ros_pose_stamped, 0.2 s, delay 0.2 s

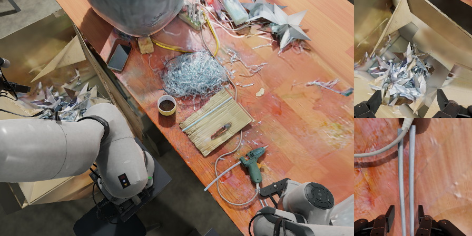R 263 -255 19, -13 -18 -98, 94 -35 -6, 42. L -154 774 118, 31 21 -93, 57 -82 1, 89. Camera 35 28 966, 22 25 -94, 75 -66 0
right_pose: {position: {x: 0.2630, y: -0.2545, z: 0.0189}, orientation: {x: 0.814, y: 0.570, z: -0.103, w: 0.037}}
right_gripper: {position: 0.0418}
left_pose: {position: {x: -0.1543, y: 0.7744, z: 0.1184}, orientation: {x: -0.937, y: -0.294, z: -0.181, w: 0.054}}
left_gripper: {position: 0.0892}

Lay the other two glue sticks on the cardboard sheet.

right_pose: {position: {x: 0.2630, y: -0.2557, z: 0.0169}, orientation: {x: 0.813, y: 0.572, z: -0.103, w: 0.037}}
right_gripper: {position: 0.0000}
left_pose: {position: {x: -0.1543, y: 0.7744, z: 0.1184}, orientation: {x: -0.937, y: -0.294, z: -0.182, w: 0.053}}
left_gripper: {position: 0.0889}
